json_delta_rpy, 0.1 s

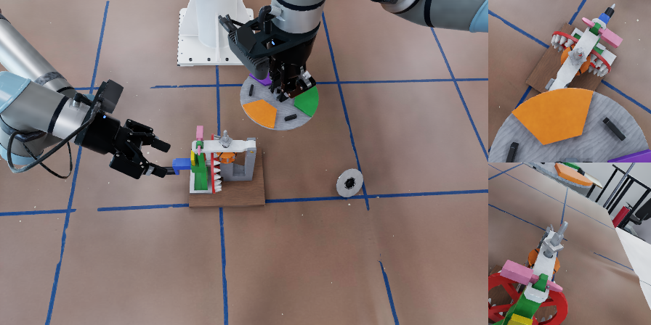R 566 -120 203, 23 83 -51, 89 3 45, 86. L 473 118 305, 0 2 -100, -86 -51 -1, 25. Camera 863 -5 804, -43 7 -90, 7 100 4

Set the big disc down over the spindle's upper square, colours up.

{"right": {"grip": 0.99}, "left": {"grip": 0.00}}
